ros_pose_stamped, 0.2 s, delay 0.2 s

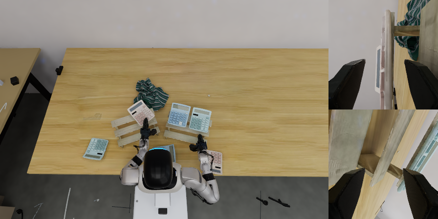R 271 -247 102, 86 -8 -50, 50 26 83, 45. L 384 103 127, 100 -3 1, 1 1 -100, 46. Camera -166 -20 1192, 51 0 -86, 0 -100 0
right_pose: {position: {x: 0.2710, y: -0.2474, z: 0.1018}, orientation: {x: 0.541, y: 0.675, z: 0.276, w: 0.418}}
right_gripper: {position: 0.0453}
left_pose: {position: {x: 0.3841, y: 0.1027, z: 0.1266}, orientation: {x: -0.487, y: 0.509, z: -0.507, w: 0.496}}
left_gripper: {position: 0.0457}

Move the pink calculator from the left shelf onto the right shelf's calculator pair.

right_pose: {position: {x: 0.2711, y: -0.2475, z: 0.1017}, orientation: {x: 0.541, y: 0.675, z: 0.277, w: 0.419}}
right_gripper: {position: 0.0459}
left_pose: {position: {x: 0.3953, y: 0.1033, z: 0.1269}, orientation: {x: -0.490, y: 0.508, z: -0.509, w: 0.494}}
left_gripper: {position: 0.0460}
